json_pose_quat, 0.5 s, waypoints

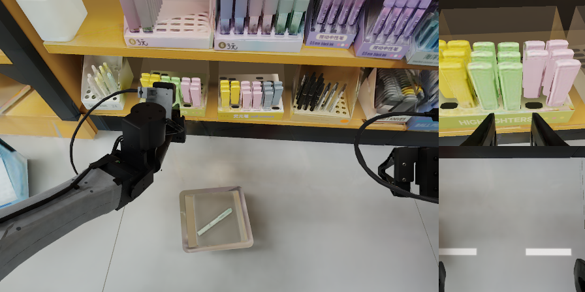R 275 -317 309, 49 2 -87, 2 -100 -1, 98. L 466 125 203, 95 -3 -31, -4 -100 0, 28. Camera 74 -18 678, 53 4 -85, 7 -100 0
{"right": {"position": [0.275, -0.317, 0.309], "rotation": [0.006, -0.968, -0.011, -0.251], "gripper": 0.098}, "left": {"position": [0.466, 0.125, 0.203], "rotation": [0.009, 0.811, -0.016, 0.585], "gripper": 0.028}}

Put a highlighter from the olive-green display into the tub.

{"left": {"position": [0.510, 0.125, 0.206], "rotation": [0.013, 0.811, -0.021, 0.585]}}
